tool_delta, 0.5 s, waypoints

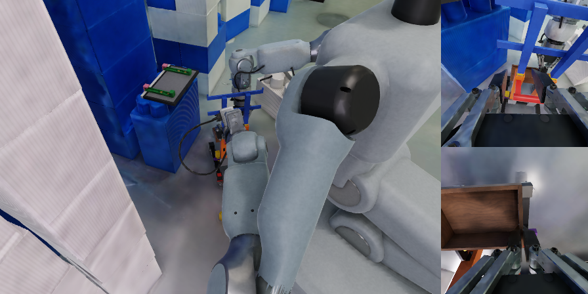R 96 855 854, 6 96 -28, 98 0 21, 5. L 15 665 701, -18 50 85, 95 -14 28, 37. Camera 1000, 0 75 67, 100 0 0

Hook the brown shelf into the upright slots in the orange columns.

R503502499500501500495 L490509513500500519501
